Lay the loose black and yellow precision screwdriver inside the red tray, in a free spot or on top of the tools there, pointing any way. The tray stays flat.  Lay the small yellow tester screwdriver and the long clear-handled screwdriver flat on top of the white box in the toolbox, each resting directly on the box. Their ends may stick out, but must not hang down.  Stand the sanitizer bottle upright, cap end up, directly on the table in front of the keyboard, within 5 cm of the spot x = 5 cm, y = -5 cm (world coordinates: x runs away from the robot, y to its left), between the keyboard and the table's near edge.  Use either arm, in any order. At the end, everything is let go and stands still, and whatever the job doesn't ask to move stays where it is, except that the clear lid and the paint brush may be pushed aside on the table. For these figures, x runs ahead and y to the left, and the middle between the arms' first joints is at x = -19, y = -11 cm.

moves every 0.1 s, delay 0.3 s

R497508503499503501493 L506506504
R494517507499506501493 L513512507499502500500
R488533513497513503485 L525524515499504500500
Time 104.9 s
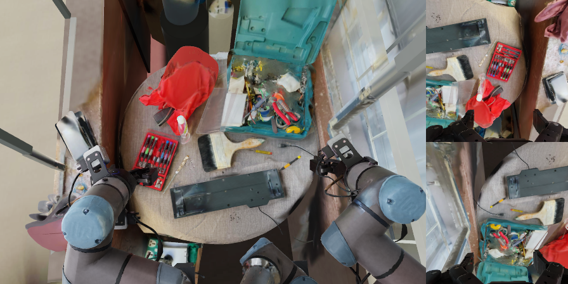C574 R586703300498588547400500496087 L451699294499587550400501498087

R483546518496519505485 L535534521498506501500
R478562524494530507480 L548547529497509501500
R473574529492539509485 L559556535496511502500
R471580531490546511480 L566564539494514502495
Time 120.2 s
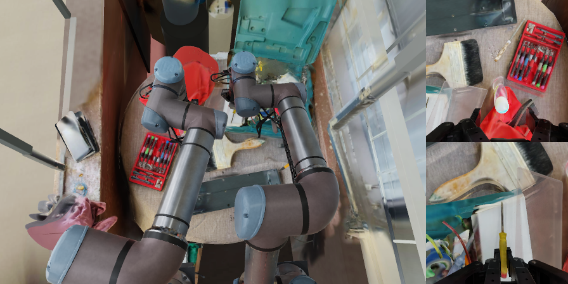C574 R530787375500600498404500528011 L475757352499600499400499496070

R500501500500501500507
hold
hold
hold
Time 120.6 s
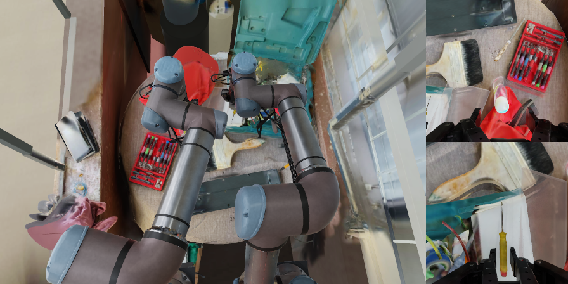C574 R530787374499600498404500528021 L475757352499600499400499496070

hold
hold
hold
hold
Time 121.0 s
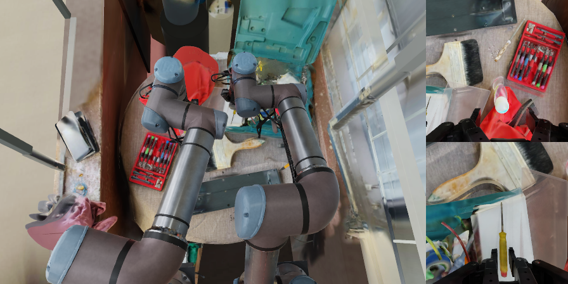C574 R530787374499600498404500529019 L475757352499600499400499496070

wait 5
R500490499 L501504500
R500481499 L501508500500502499500
R508469491 L501517499500505499500
R516457483 L501525499500507499500
R533461464502506499500 L501535499500510499500
R548468447503511498500 L500541499501512499500
R559479434505517496500 L500542499501510500500
R566488426507522495500 L500541499500508500500
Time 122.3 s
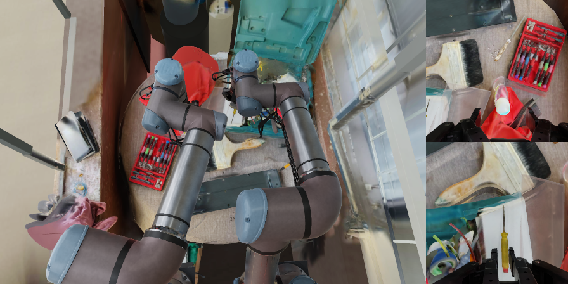C574 R532782373499600498404500529019 L475760352500600500400500500070

R570494422508525494500 L500535499500505500500
R571498420509528494500 L500530499
R572499419509530493505 L500522499
R572500418509531493505 L500517500
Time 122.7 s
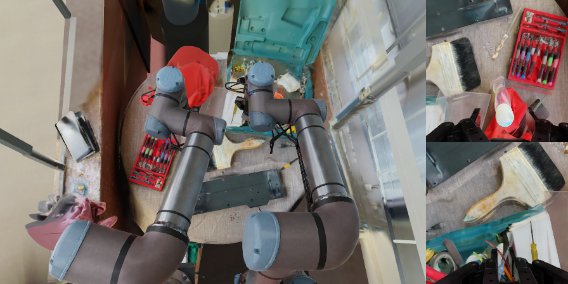C574 R544776358502600501408501540019 L476769352501600500400501508070

R572502418509530493507 L500511500
R572505418509529494507 L500507500
R563515428508525494507 L500505500
R554524437507521495500 L500504499
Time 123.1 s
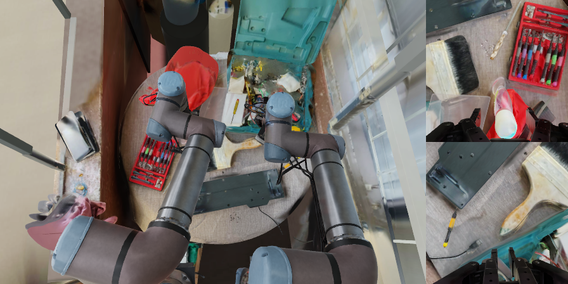C574 R562776339509599507421502561020 L475775352501600500400501510070

R538530455505516496500 L500503499
R525534471504512497500
R514530483502508498500
R507524491502506499500
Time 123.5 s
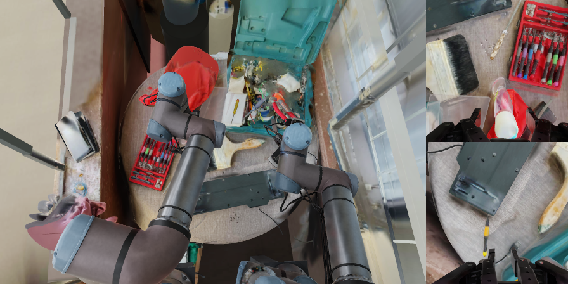C574 R577779321515598511436501577026 L475776352501600500400501510070

R504517496501504499500
R502510498
R501505499
R501502500
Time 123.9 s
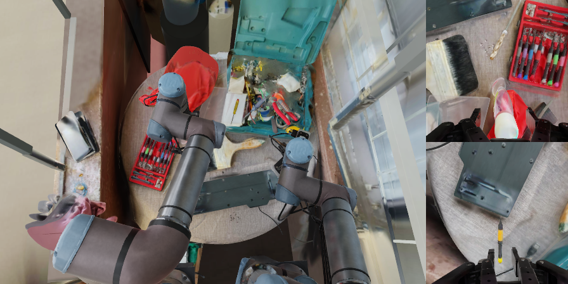C574 R581786315518598512442501582028 L475776352501600500400501510070

hold
hold
hold
L500499501500500500460
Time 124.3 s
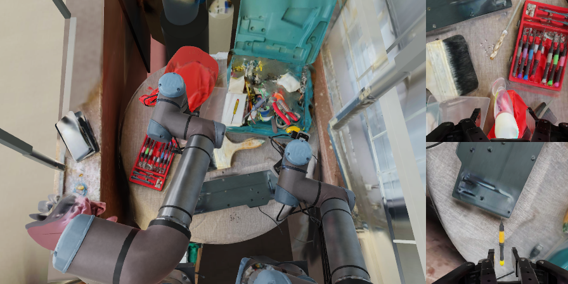C574 R582788315519597512444501583028 L476776352501600500400501510070

L500499501500500500460
L500499501500500500460
hold
L500500500500500500460
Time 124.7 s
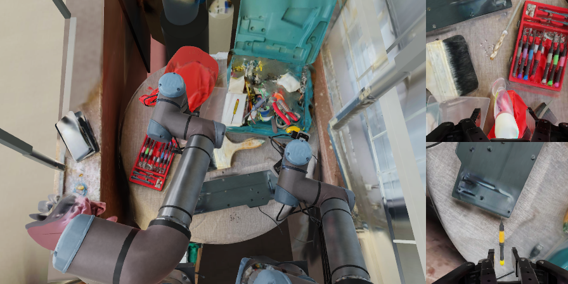C574 R582788315519597512444501583028 L475776352501600500400501510070

L500500500500500500460
L500500500500500500469
L500500500500500500469
L500500500500500500470
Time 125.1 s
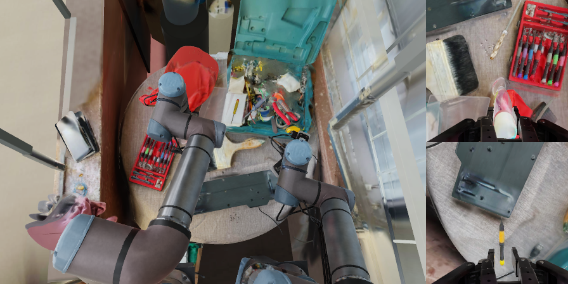C574 R582788315519597512444501583028 L476776352501600500400501510031

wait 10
L500491500
L500482500
L500463499
L500446498
L506438480
L512434462
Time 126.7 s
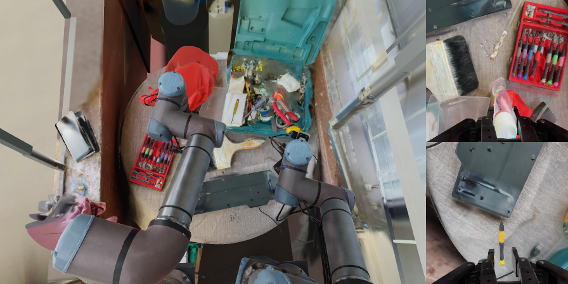C574 R582788315519597512444501583028 L476776352500600500400500510030

L519450438
L525466420
L528484407
L530495399
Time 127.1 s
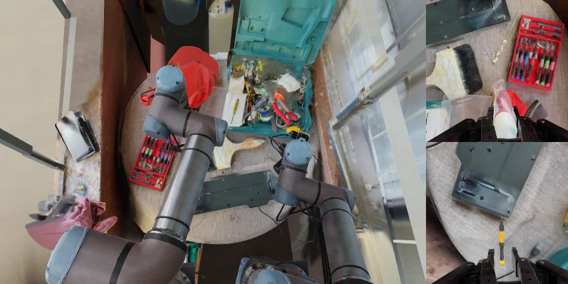C574 R582788315519597512444501583028 L477761348501600500400501510030

L531501396
L532504395
L532505394
L532506394
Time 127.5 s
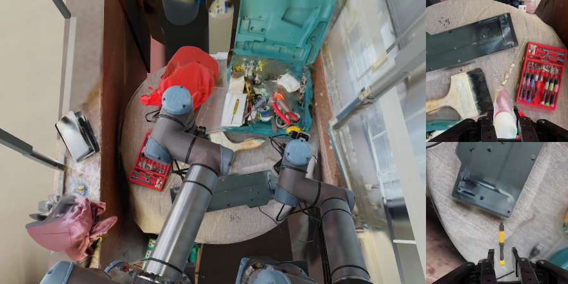C574 R582788315519597512444501583028 L483755327500600500400500510030

L531506394
L531507394
L530507394
L530508394
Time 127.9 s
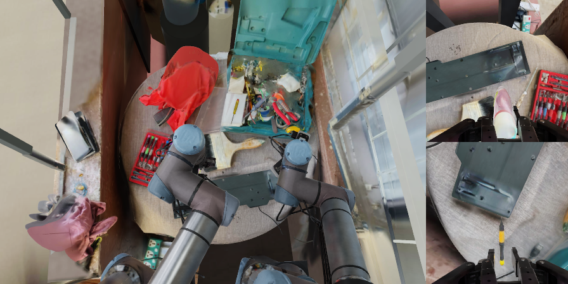C574 R582788315519597512444501583028 L491756302500600500400500510030

L526515406
L523521417
L516529441
L510533460
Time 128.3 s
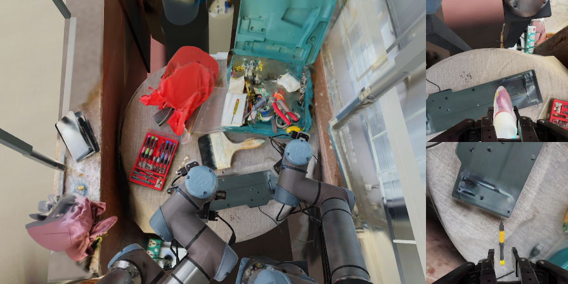C574 R582788315519597512444501583028 L499757276501600500400501510030

L505530477
L503525488
L501517494
L501511497
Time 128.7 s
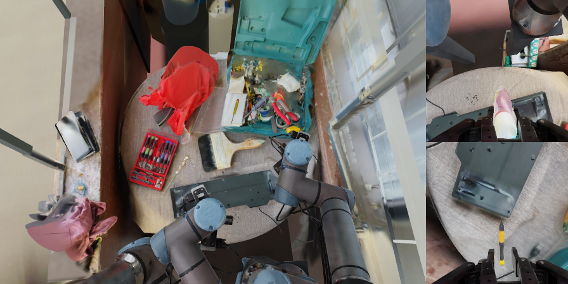C574 R582788315519597512444501583028 L503762261500600500400500510030

L500506498
L500503499
hold
hold
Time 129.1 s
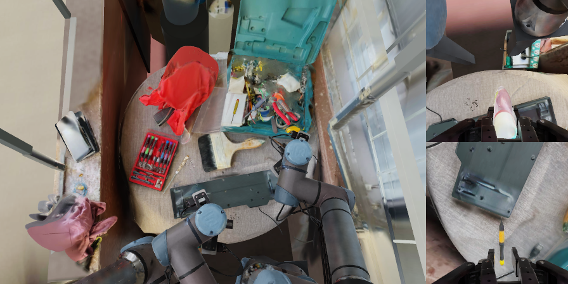C574 R582788315519597512444501583028 L504768258500600500400500510030

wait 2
L500502500
L500505500
L499509500
L499513500500499501490
L499516500
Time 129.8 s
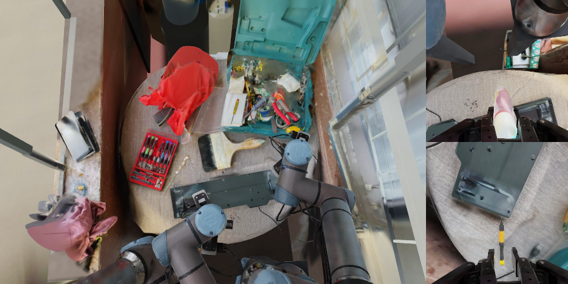C574 R582788315519597512444501583028 L504768258501600500400501510030

L499517500
L500516501
L500514501
L500511501
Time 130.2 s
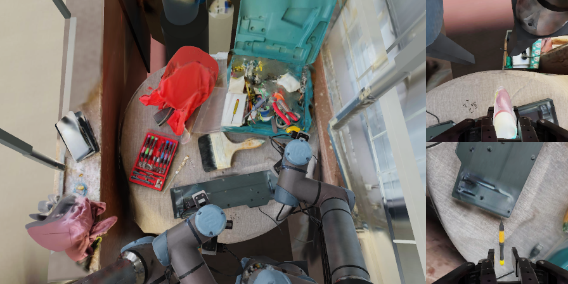C574 R582788315519597512444501583028 L503771258500600500400500509030

L500508500
L499505500500500500526
L499503500500500500526
L500502500500500500526
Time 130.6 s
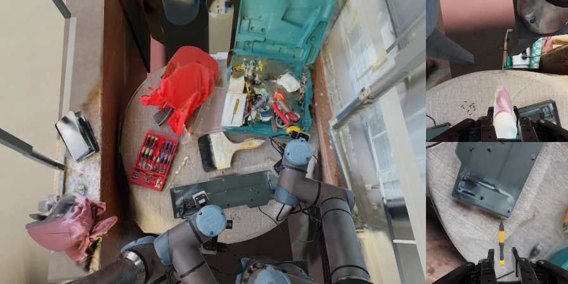C574 R582788315519597512444501583028 L503775258500600500400500509030

L500501500500500500526
L500501500500500500519
hold
hold
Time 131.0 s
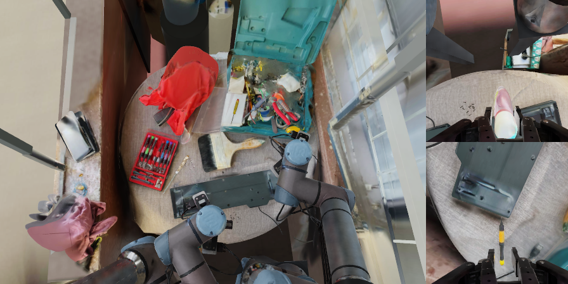C574 R582788315519597512444501583028 L503775258500600500400500509037

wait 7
L500499500
hold
hold
hold
hold
R500504500 L500489501
R500507500 L500479501
R501514500 L500460501
R501520501 L500444500
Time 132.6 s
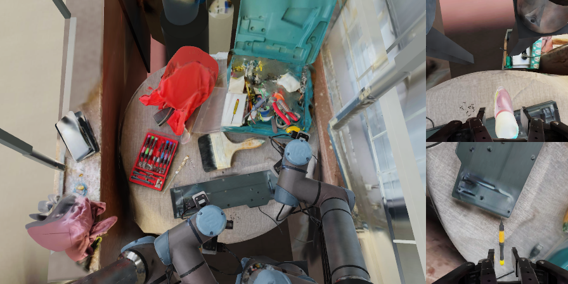C574 R582788315519597512444501583028 L503776258500600500400500509056

R501527501 L492426501502499500500
R501533501 L483412503503498500500
R500533500 L457416507505496500500
R500532500 L434424510507495500500
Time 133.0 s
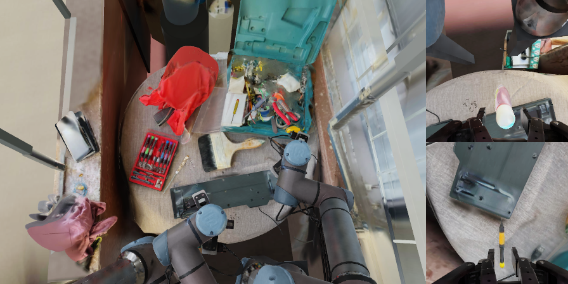C574 R582790315519597512444501583028 L503769258500600500400500509056

R500527500 L415436513508494500508
R500523500 L402445515509493501508
R500517500 L396451515509493501514
R500512500 L392454515509493501514
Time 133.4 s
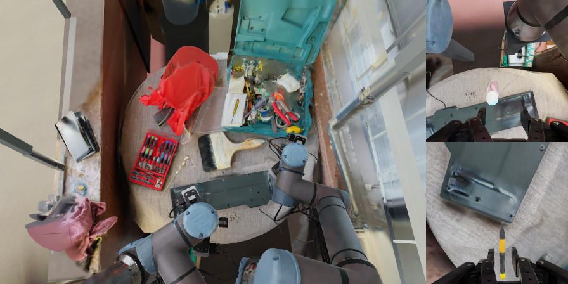C574 R582798315519597512444501583028 L495748260500600504400500506056

R500508500 L400459514508493500512
R500505500 L408463512507494500511
R500503499 L425470510506495500512
L439476508504497500511
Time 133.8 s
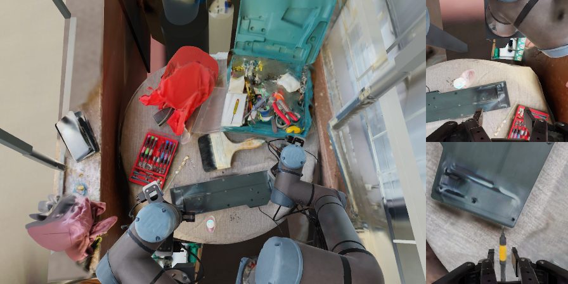C574 R582803315519597512444501583028 L471735264500599511400500501067

L455482506503498500512
L468487505502499500512
L480492503501499500506
L488496502501500500506
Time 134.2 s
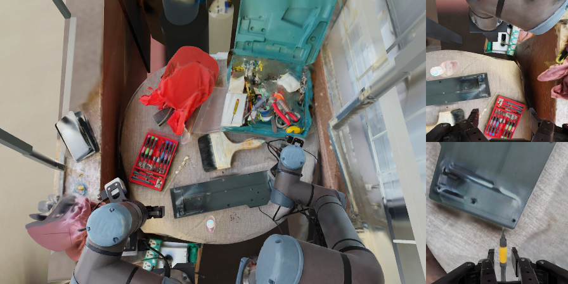C574 R582804315519597512444501583028 L452727267499599516400500496078

L494498502
L497499501
hold
hold
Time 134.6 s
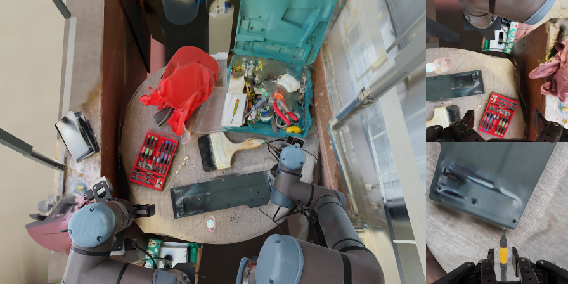C574 R582804315519597512444501583028 L446725268499598517400500496087

hold
hold
R500499501500500501471
R500499501500500501471
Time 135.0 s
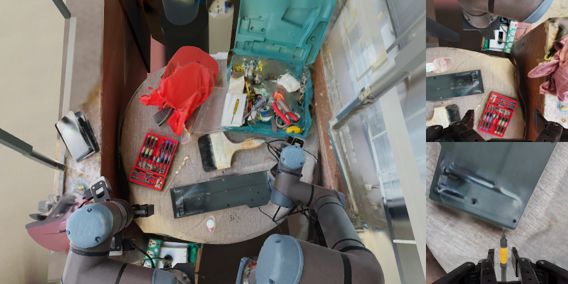C574 R582804315519597512444501583028 L445724268499598518400500496087

R500499501500500501471
R500498501
R500498501500500500479
R500499500500500500492
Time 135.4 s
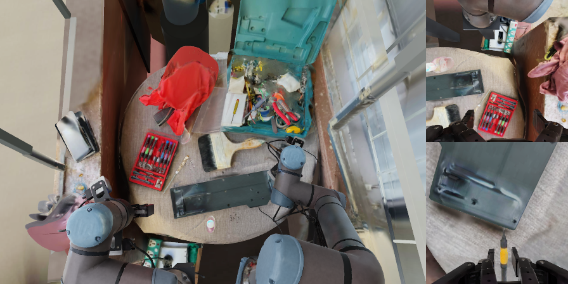C574 R582804315518598512444500583024 L445724268499598518400500496087

R500499500500500500492
R500499500500500500492
hold
hold
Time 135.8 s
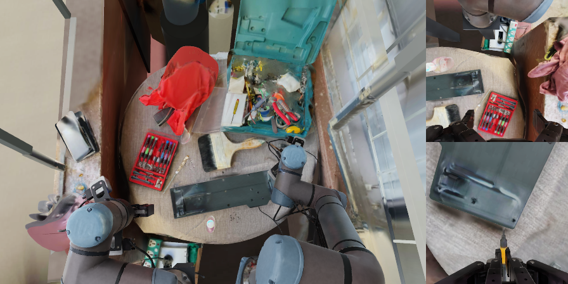C574 R582804315518598512444500583008 L445724268499598518400500496087

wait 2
R502500501
R504500502
R507500504
R509500506
R512501508
R515501510
R515501510
R515501510
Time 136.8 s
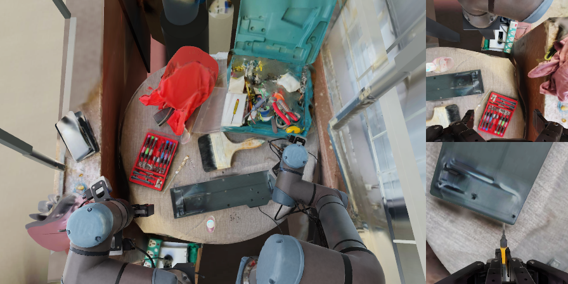C574 R583803316518598512444500583008 L446724268499598518400500496087

R513501509
R511501507
R508501505
R506501504
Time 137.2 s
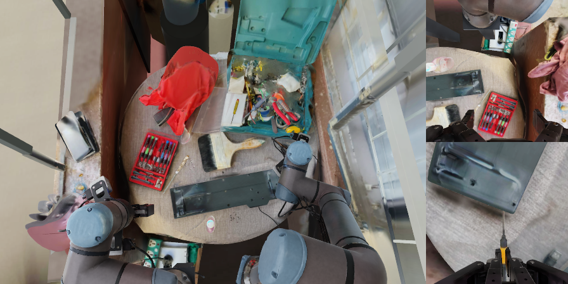C574 R587803319518598512444500583008 L446724268499598518400500496087

R503501502
R502501501
hold
hold
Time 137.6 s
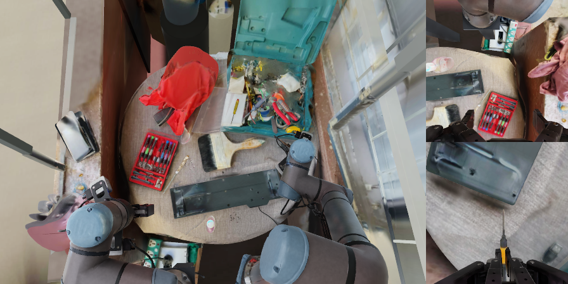C574 R589803320518598512444500583008 L446724268499598518400500496087

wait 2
R500490500
R500480500
R494461500
R488445501
R461444502501497499492
R436447503501494499492
